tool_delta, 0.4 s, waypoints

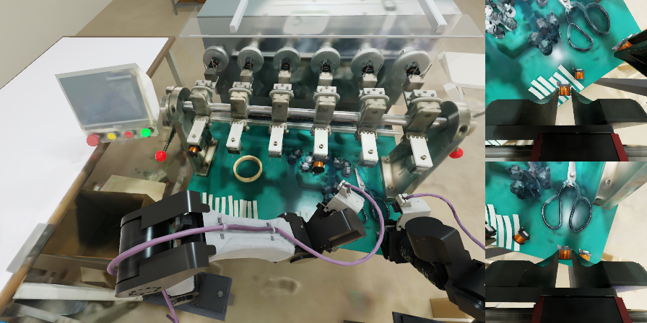R 322 642 160, -4 70 71, 100 -1 7, 27. L 169 629 187, 51 70 50, 70 -1 -71, 26. Camera 680, -8 83 56, 100 10 0

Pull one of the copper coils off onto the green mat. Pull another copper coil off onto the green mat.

R486498513503498499480 L480500518499496503480
